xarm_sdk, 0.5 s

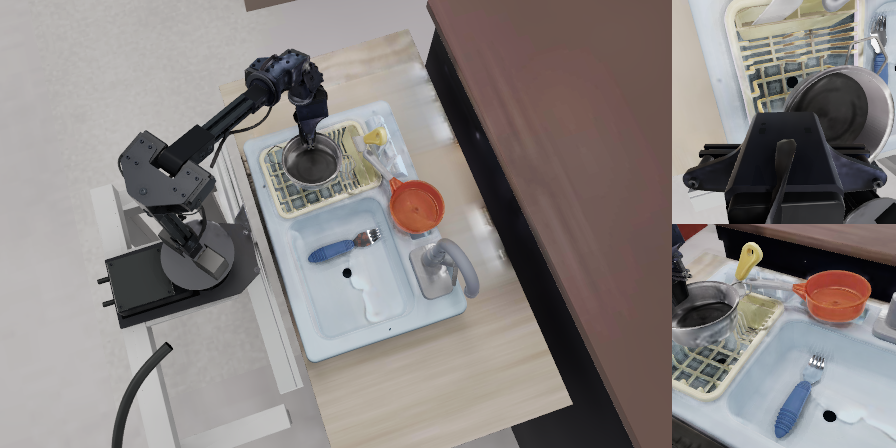R 228 127 143, -1 -25 -97, -11 -96 25, 6. Camera 140 -277 1036, 9 26 -96, 95 -32 0
arm.set_servo_cartesian([228.2, 127.5, 143.1, 165.5, -1.3, -6.4])
arm.set_gripper_position(107)

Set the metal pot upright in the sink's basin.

arm.set_servo_cartesian([229.7, 129.9, 148.1, 165.7, -0.2, -6.3])
arm.set_gripper_position(0)
